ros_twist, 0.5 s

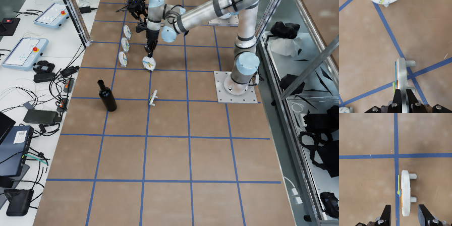R 608 -78 131, -32 4 -95, 95 0 -32, 40. L 553 232 120, 13 28 -95, -42 -85 -31, 10. Camera 449 1126 1008, -3 -48 -88, -100 -2 4

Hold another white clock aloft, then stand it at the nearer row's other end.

right_twist: {linear: {x: 0.000, y: 0.000, z: 0.000}, angular: {x: 0.00, y: 0.00, z: 0.00}}
right_gripper: {position: 0.040}
left_twist: {linear: {x: -0.010, y: -0.022, z: -0.006}, angular: {x: -0.15, y: 0.00, z: 0.33}}
left_gripper: {position: 0.000}
